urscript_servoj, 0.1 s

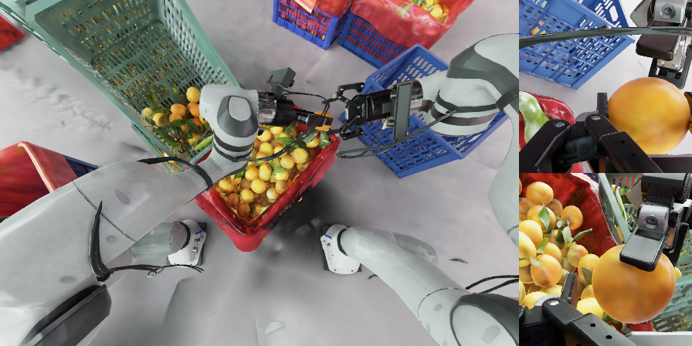R joints -10 -28 2 -139 69 84 22, 369 -174 482, -9 95 -31, 68 28 67, 87. L joints 7 -16 -52 -124 -101 136 -119, 368 -174 480, 8 -95 -31, -69 -28 67, 56. Camera 67 -2 915, 29 3 -96, 3 -100 -2
servoj([-0.1697, -0.4894, 0.0354, -2.4239, 1.2078, 1.4718, 0.3825]) # right
rq_move(1) # right
servoj([0.1306, -0.2753, -0.9045, -2.1563, -1.7614, 2.3747, -2.0807]) # left
rq_move(92) # left

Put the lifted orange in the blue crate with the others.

servoj([-0.1635, -0.4937, 0.0475, -2.4333, 1.2216, 1.4870, 0.3860]) # right
rq_move(206) # left
